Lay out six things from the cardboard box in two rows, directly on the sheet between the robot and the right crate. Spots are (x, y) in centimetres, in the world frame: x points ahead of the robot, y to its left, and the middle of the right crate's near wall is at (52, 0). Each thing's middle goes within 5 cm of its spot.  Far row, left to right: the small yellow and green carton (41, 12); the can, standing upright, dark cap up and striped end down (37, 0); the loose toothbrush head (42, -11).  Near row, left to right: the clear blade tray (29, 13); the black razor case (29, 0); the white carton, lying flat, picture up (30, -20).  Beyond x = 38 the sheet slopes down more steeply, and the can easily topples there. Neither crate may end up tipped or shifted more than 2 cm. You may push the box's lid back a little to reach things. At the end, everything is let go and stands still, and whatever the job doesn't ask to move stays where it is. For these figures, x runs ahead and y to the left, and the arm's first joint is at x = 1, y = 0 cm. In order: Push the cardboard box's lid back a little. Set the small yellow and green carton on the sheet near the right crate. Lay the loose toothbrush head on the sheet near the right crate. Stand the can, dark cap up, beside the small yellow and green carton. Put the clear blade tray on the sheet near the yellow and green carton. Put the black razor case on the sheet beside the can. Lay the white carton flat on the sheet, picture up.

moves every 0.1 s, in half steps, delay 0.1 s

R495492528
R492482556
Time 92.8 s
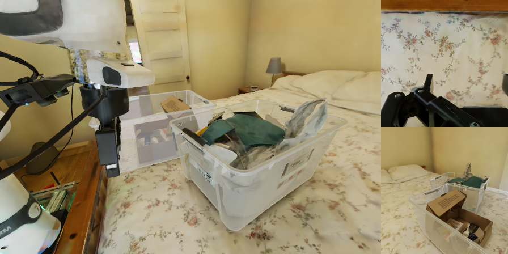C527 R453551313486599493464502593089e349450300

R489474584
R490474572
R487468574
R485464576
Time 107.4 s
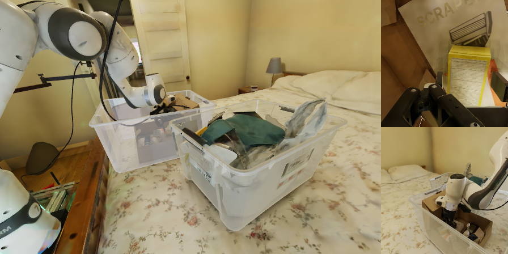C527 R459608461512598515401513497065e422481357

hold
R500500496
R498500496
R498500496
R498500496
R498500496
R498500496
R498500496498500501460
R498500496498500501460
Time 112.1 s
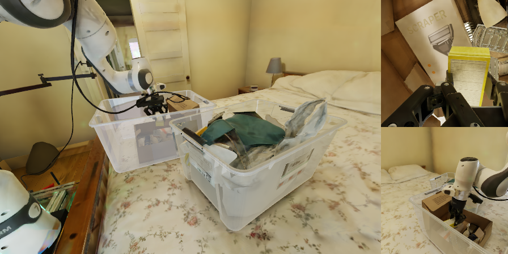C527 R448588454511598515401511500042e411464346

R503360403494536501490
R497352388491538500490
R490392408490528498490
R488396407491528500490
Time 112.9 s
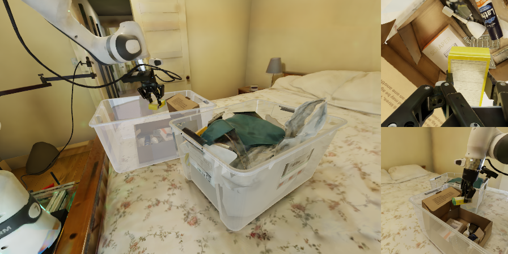C527 R450557436511599512405508529042e392450330

R494402367492546501490
R495424373494546501490
R492446388494542501490
R491462390495542502490
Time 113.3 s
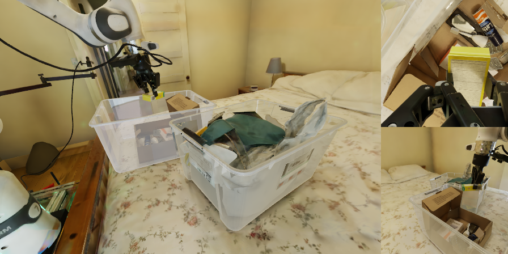C527 R452541418512599507413507549042e375446320

R493470390493544505490
R494474398495542504490
R495480395495542504490
R492486392495542504490
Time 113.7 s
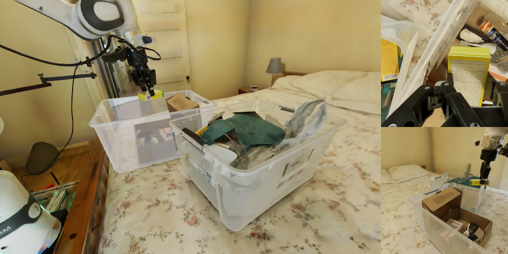C527 R452537406512599504422506562042e367446315

R490490393495542504490
R491498390495544504490
R491504390495546504490
R491508401495542504490
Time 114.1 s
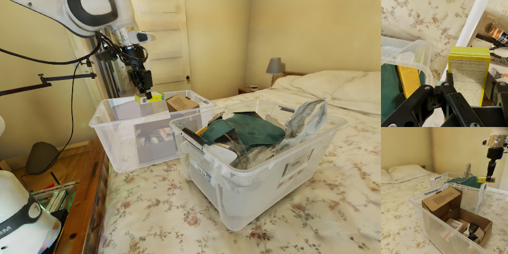C527 R454536391511599501436506577042e359447311

R490518404495544504490
R490528404495546504490
R490526422495540504490
R492540427495536504490
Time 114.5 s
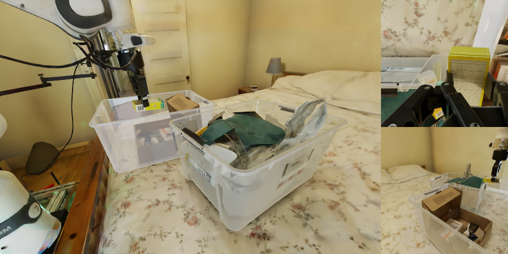C527 R454539378509600499452506587042e354448309

R494552433497532503490
R497558438499528503490
R501570447498524501490
R503580457500520500490
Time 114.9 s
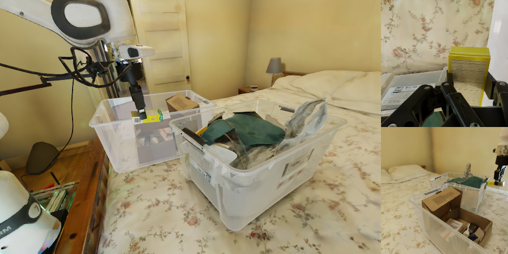C527 R454547369506600496463506593042e352449309

R504586465499518498490
R503568477500514500490
R504572485498512501490
R508578492498512501490
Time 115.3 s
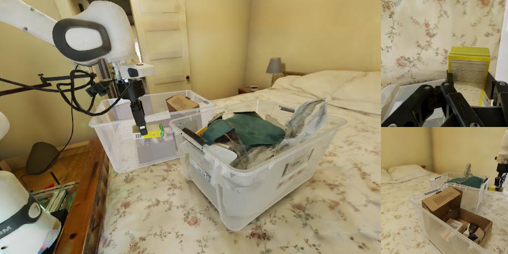C527 R454558363506600496469506595042e354448310

R509592496498512501490
R507576497496510502490
R505580498496510502490
R508584499496508502490
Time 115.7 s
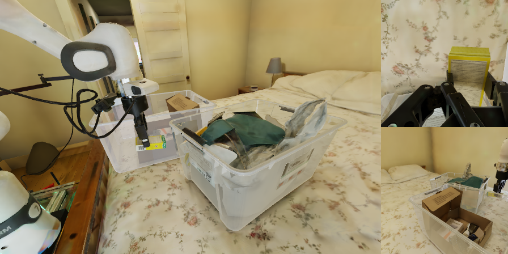C527 R454570363506600497472505596042e360447313

R510594498496510500490
R507578497496508500490
R508582499496508502490
R509586500496508502490
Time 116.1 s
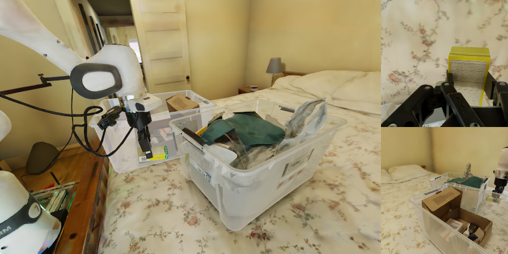C527 R455581362506600496475505597042e370446316

R510596502496508502490
R508580503496508502490
R507586510497506503490
R511588515499506503490
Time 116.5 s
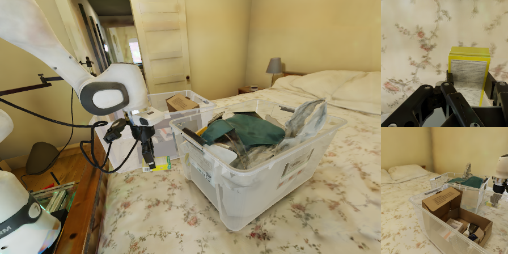C527 R456592361506600495477506597042e382446318

R513584519499506503490
R515582524501506502490
R517576528502504504490
R520566526
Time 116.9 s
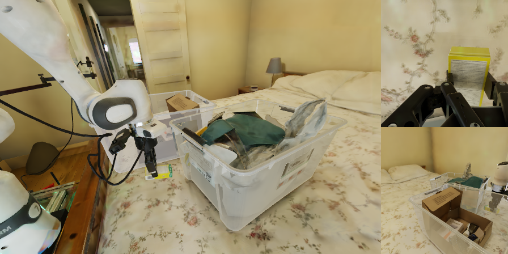C527 R456603362506600494478507597042e396449320

R519558522
R516548521
R513540520
R511534519
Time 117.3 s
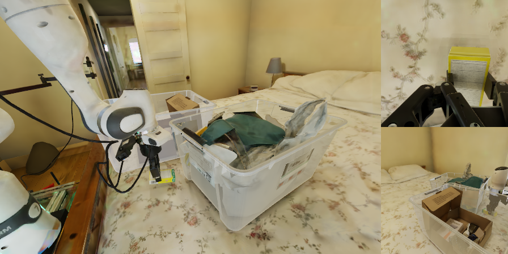C527 R458610364504600496478505597042e406453320

R512530517
R510524513
R510524513
R509524511
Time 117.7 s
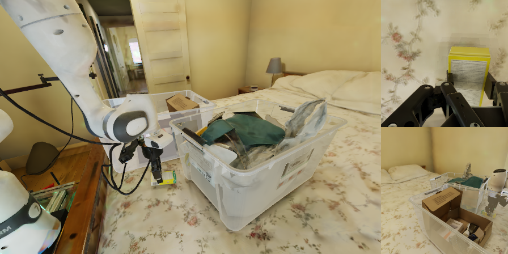C527 R458613365504600496478505598042e411455322

R509520511
R508518509
R508514508497502499519
R508512508497502499519
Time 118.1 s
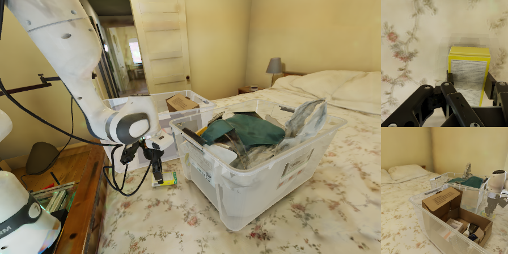C527 R459615366504600496479505598042e413456322

R507510506497502499519
R507508506497502497512
R506508504
R506508504
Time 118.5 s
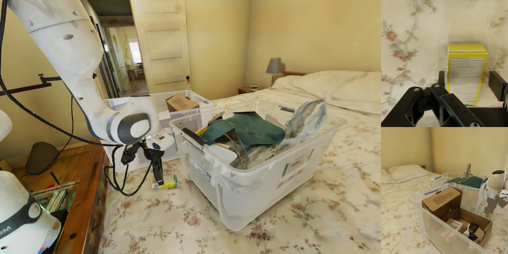C527 R459616366504600496479505598061e413456323

R504508505
R503506503
R503504501
hold
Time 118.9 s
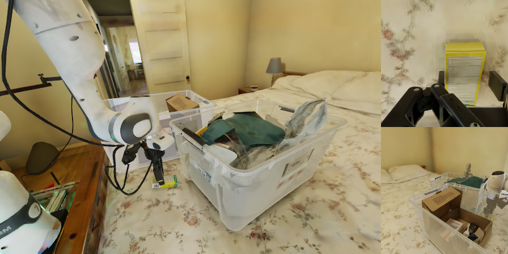C527 R460616367505600495479506598061e414457324

hold
R498498496
R498498496
R498498496
R498498496
R498498496
R498498496
R498498496
R498498496
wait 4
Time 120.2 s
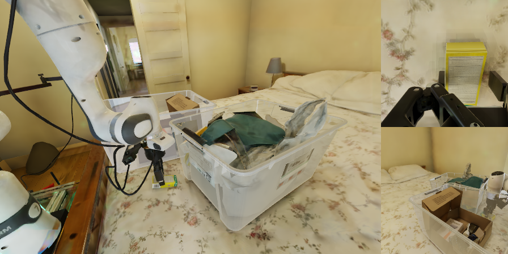C527 R460617367505600494480507598061e414457324

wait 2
R493458488
R486420478
R482382473
R478356466500500500500
R480338469499502498500
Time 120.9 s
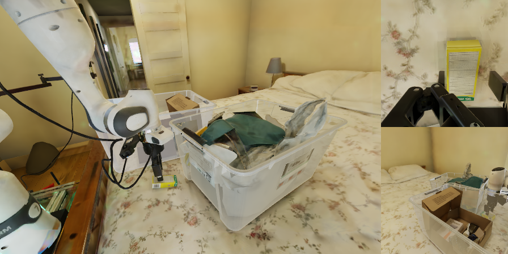C527 R459608366503600495481506598061e405453321

R482330475
R486326482500504496500
R487326490
R487328499503504497500
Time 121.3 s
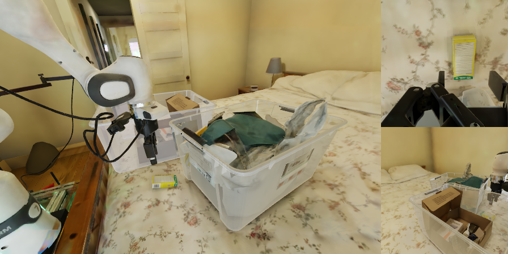C527 R458584363503600493484507598061e378446318

R489328509504504498500
R490334531504506500500
R489340549505506502500
R485360576507516501472
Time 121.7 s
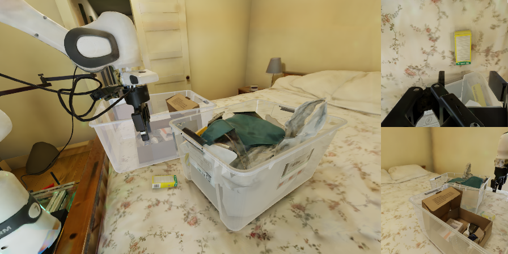C527 R456559364506599491488509599061e357448314

R484380597508526503472
R484414608506534504475
R484442612504536505485
R486462613505538507494
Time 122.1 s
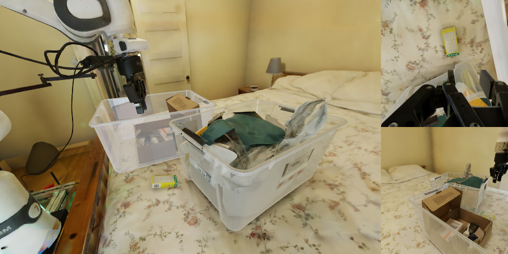C527 R453540374507599492500508600035e352449313

R490480616506536508500
R493490619506536508500
R496496620507534510500
R500500598507528510500
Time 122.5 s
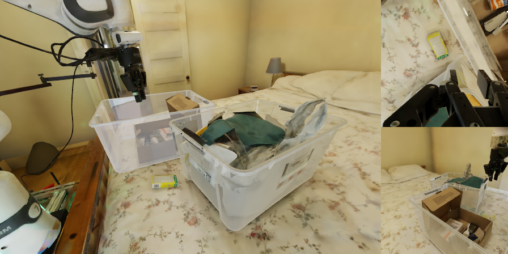C527 R450536389508599491518507598033e355448316

R501506596504528509500
R501512598504532509500
R498518606503534507500
R497532608503536507500
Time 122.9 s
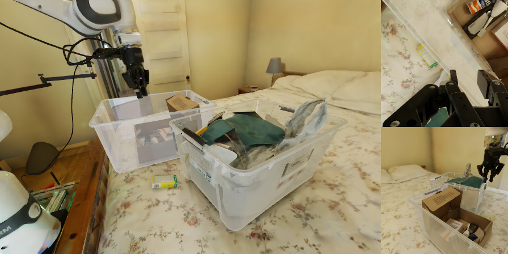C527 R447536401506599491533506594033e363447319

R499544607503536507500
R503550601505534507500
R509566594508528508500
R510580587510524507500
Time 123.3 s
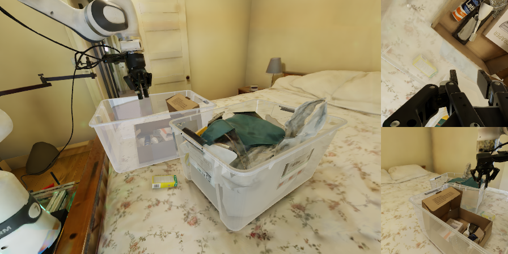C527 R445541412505599489550508587033e374447323

R510590583510522507500
R507576571510516507500
R504580564510516509500
R503584557510516509500
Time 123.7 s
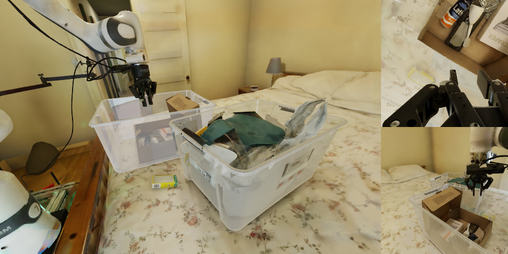C527 R446552419504599488559507581033e386448326

R502594554510516507500
R501582548510512507500
R500590544510512507500
R502596539509514505500
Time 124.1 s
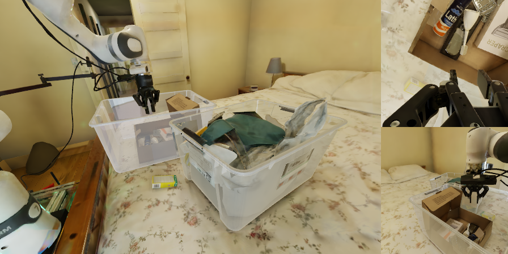C527 R446563422503599489564507576033e396451329

R501602537509514505500
R499592533509512505500
R497584532507512506500
R498574531509510505500
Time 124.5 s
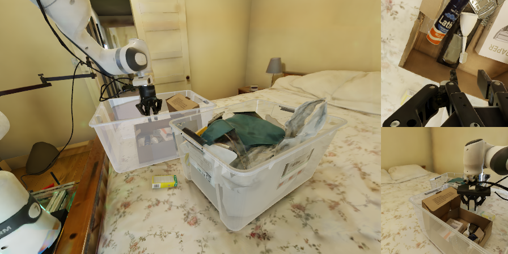C527 R446575424502599489569507572033e404454332

R498564531508510503500
R500556530508508503500
R499550529508506503500
R499542527509506505500
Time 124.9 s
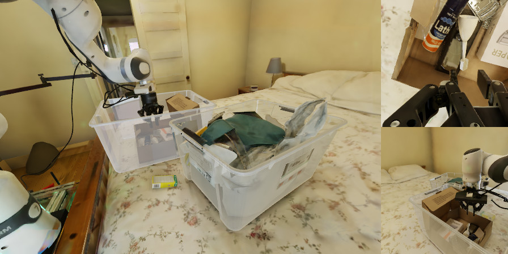C527 R446583425502599489572507569033e408457335

R501538526509504505500
R501534526508504503500
R501534526508504503500
R501532526508504503500
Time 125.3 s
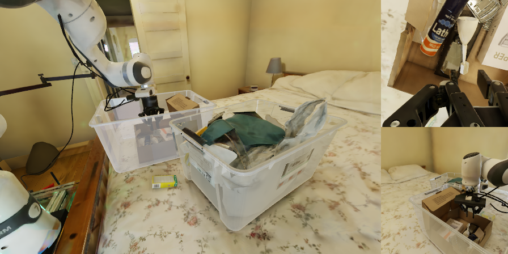C527 R446587426501599489573507568033e410459336

R501528526508504503500
R500524524508502503500
R500518524509502505500
R500516524507502506500
